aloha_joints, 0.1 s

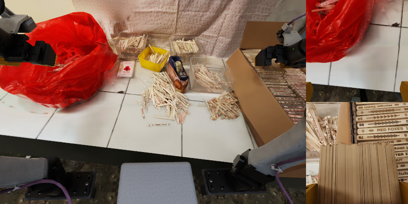R joints -31 93 94 -61 -14 -22, 359 -471 243, 55 -5 -84, -10 -100 0, 85. L joints 12 77 97 -84 7 12, 270 340 301, 46 -2 -89, -2 -100 1, 93. Camera -78 10 548, 63 -4 -78, -3 -100 3
[0.216, 1.337, 1.698, -1.470, 0.120, 0.210, 1.00, -0.543, 1.616, 1.645, -1.062, -0.239, -0.381, 0.91]

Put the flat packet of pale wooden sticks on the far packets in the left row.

[0.216, 1.337, 1.698, -1.470, 0.120, 0.210, 1.00, -0.617, 1.674, 1.721, -1.054, -0.347, -0.478, 0.47]
